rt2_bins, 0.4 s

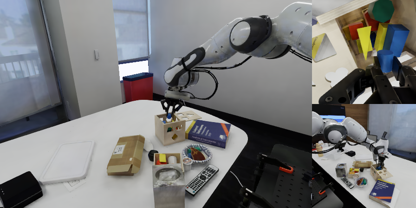R 736 -281 146, 17 8 -98, 77 62 18, 24. Camera 158 544 616, 59 -72 -37, -78 -63 -3

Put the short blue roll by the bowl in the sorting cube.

0 128 129 126 128 128 128 254
